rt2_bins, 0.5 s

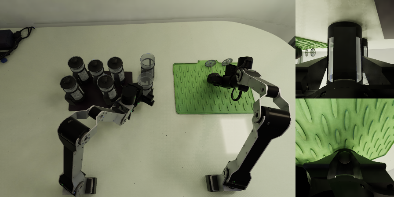R 462 -336 42, 44 29 -85, 4 94 34, 26. L 435 15 66, 77 -47 -42, 52 85 0, 69. Camera -4 6 867, 42 0 -91, -2 -100 -1

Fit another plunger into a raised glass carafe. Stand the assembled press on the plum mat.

0 114 159 180 147 155 112 255 126 128 140 128 129 128 176
